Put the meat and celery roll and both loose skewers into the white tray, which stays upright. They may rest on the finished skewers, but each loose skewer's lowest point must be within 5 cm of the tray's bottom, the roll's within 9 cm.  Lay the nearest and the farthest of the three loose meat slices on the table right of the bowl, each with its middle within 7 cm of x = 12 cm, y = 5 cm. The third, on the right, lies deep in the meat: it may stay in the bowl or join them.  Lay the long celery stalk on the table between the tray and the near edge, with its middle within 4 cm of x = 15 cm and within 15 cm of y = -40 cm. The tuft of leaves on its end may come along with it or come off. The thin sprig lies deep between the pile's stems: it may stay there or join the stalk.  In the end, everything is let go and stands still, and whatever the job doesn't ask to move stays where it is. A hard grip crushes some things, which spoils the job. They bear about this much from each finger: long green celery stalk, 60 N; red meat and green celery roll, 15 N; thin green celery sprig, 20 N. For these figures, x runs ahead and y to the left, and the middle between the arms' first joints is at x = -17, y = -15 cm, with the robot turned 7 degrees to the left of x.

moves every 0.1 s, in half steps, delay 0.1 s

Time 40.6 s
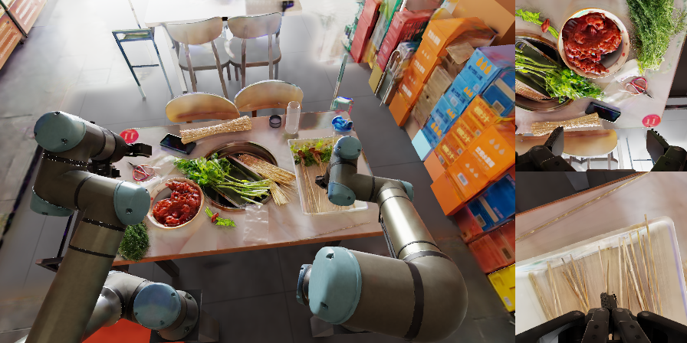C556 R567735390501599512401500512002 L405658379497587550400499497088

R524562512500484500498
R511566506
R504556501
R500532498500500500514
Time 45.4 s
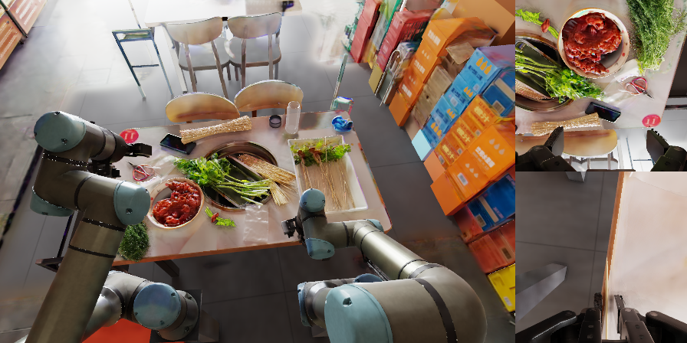C556 R538762351499600500475500597014 L405658379497587550400499497088

R498502500500500500486
hold
hold
hold
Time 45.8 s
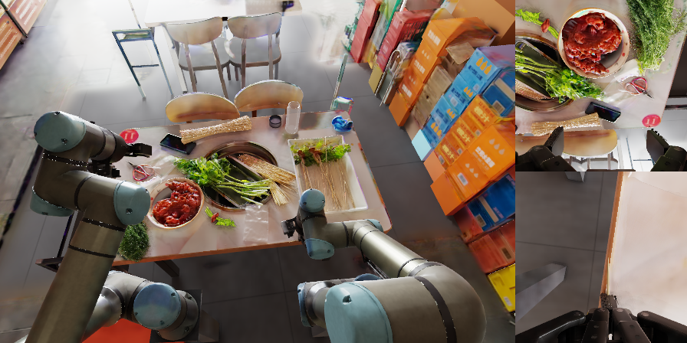C556 R538762351499600500475499597002 L405658379497587550400499497088

hold
R501486496
R501472496
R501438496
R500418498
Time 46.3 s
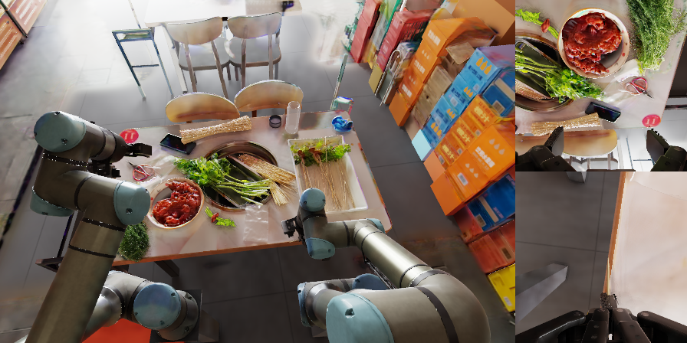C556 R538758350499600499475500597002 L405658379497587550400499497088

R500400498
R501402496
R500422498
R500444498
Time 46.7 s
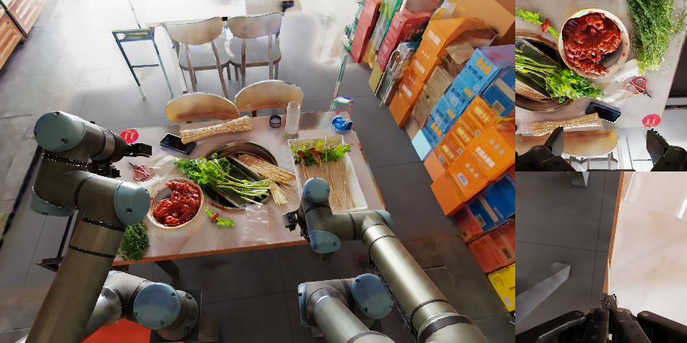C556 R538741349499600500475500597002 L405658379497587550400499497088

R500474500
R500488500
hold
hold
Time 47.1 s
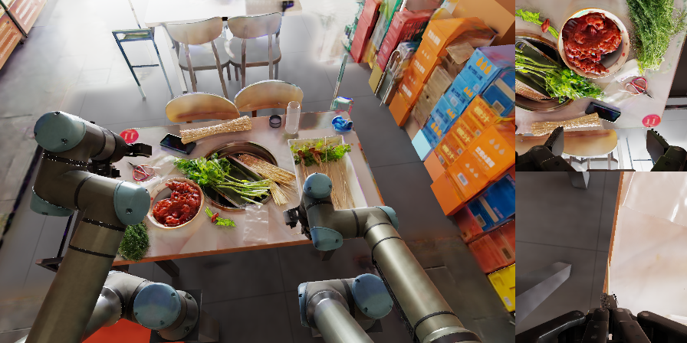C556 R538738349499600500475500597002 L405658379497587550400499497088

R508490513
R516482525
R534476550502482498498
R546478564503466496498
R556486578505442495498
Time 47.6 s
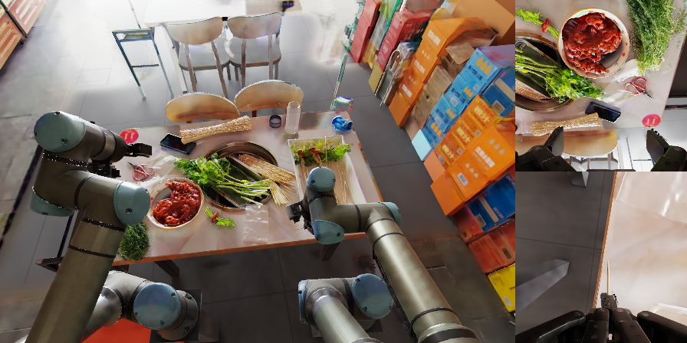C556 R543734356500600501466499594002 L405658379497587550400499497088

R558492578505432495498
R558500580507424495498
R558498580507426495498
R558500580507426493498
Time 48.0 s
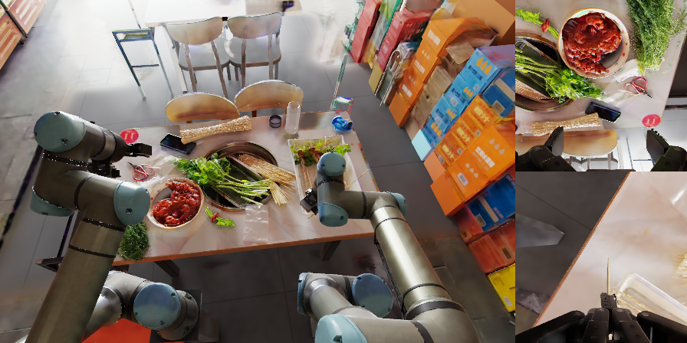C556 R553734371502600505429498571002 L405658379497587550400499497088

R558498580505424493498
R558500580505424493498
R556502578505424495498
R546512564507432497498
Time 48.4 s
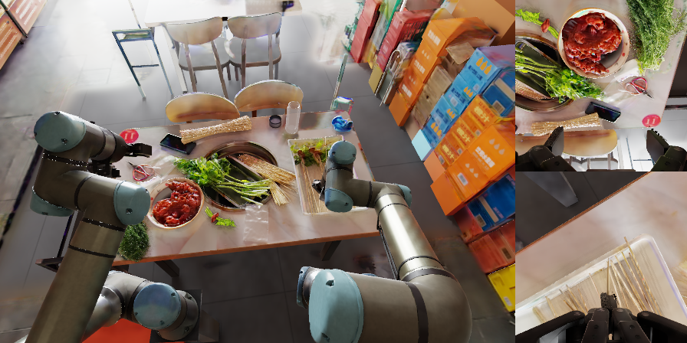C556 R564734385502600510405499530002 L405658379497587550400499497088

R538522553505440497498
R525544534502466498498
R518562525500484498498
R508564511
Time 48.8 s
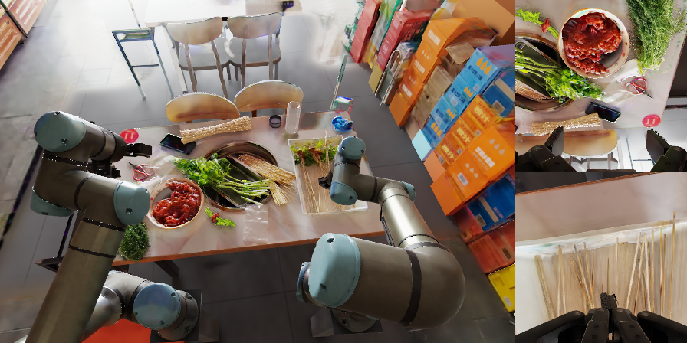C556 R569740393501599512400500504002 L405658379497587550400499497088

R503554505
R500530498500500500514
R500514498500502500507
R502502498500502500507
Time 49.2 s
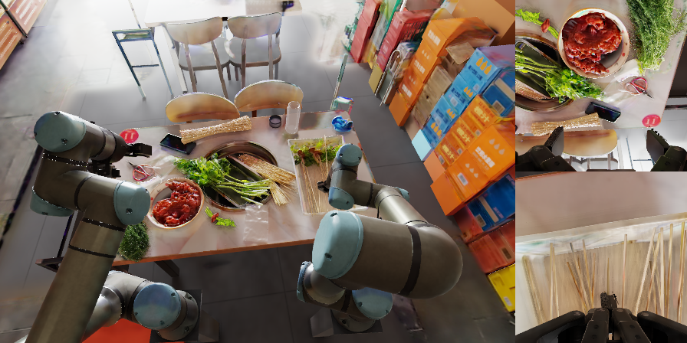C556 R569747393501599512400500504014 L405658379497587550400499497088

R502500500500500500495
hold
hold
hold
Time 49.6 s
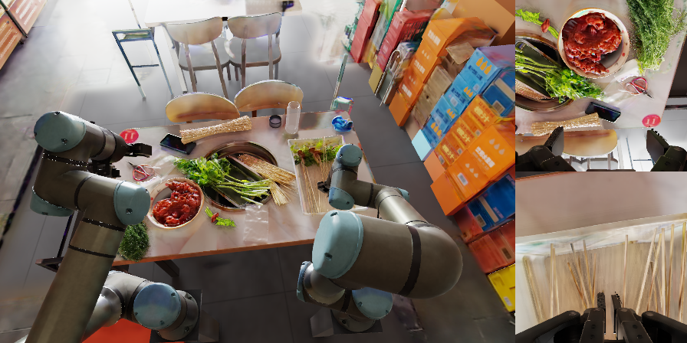C556 R570747393501599512400500504009 L405658379497587550400499497088

hold
hold
hold
hold
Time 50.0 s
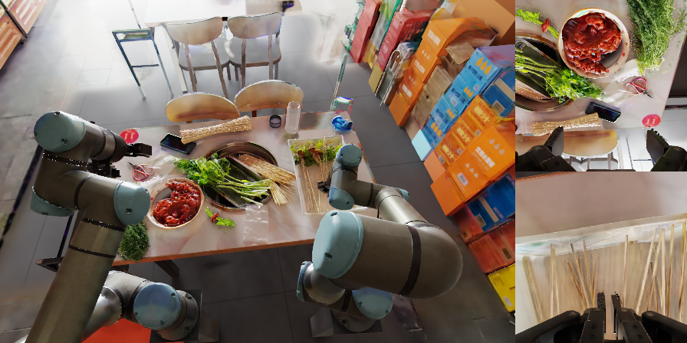C556 R570747393501599512400500504009 L405658379497587550400499497088

R500480500
R500462500
R488420498500500500540
R476394496500498500540
